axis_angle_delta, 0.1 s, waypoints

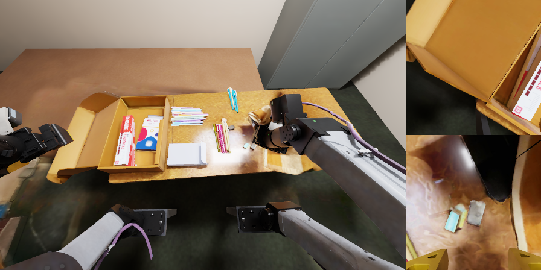R 261 -239 107, 35 -10 -93, -40 -91 -5, 39. L 190 416 229, 33 22 -92, 57 -82 1, 93. Camera 53 2 565, 46 -2 -89, -3 -100 1

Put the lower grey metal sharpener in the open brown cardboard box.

right position: 0.6 0.1 -3.3; rotation: -0.02 -0.13 -0.99 7.5; gripper: 3.8
left position: -0.2 0.2 0.2; rotation: 0.96 -0.25 0.11 0.9
